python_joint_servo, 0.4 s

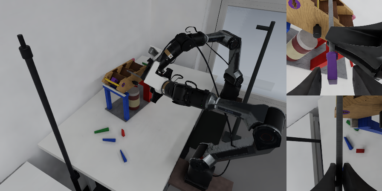R joints 55 109 -108 -9 44 77, 329 141 280, 52 57 -64, -10 -70 -70, 6. L joints -6 53 -42 -62 35 18, 275 159 282, 72 -56 -40, -14 -69 71, 32. Camera -27 787 775, 38 -68 -63, -87 -49 0
right.servo_j([0.960, 1.896, -1.892, -0.152, 0.768, 1.345])
right.gripper.move(0.006)
left.servo_j([-0.098, 0.930, -0.726, -1.088, 0.619, 0.306])
left.gripper.move(0.032)

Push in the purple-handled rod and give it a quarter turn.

right.servo_j([0.960, 1.897, -1.894, -0.149, 0.767, 1.345])
right.gripper.move(0.000)
left.servo_j([-0.142, 0.975, -0.727, -1.120, 0.558, 0.340])
